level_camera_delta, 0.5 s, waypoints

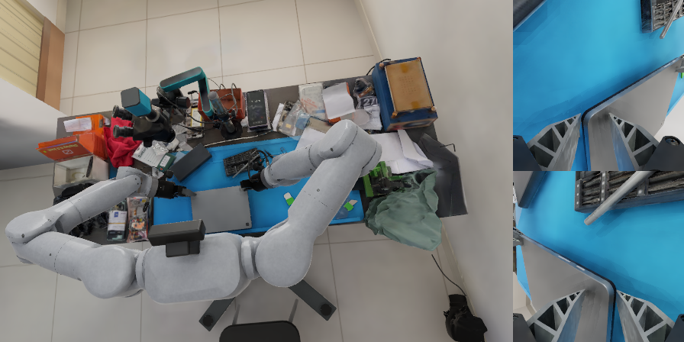R -198 1109 212, -68 72 -11, 70 69 21, 26. L -410 1110 190, 68 73 -8, 73 -68 -6, 25. Camera 1143, -13 96 25, 99 14 0

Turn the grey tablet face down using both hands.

R510514504490499494513 L494512504489500502513
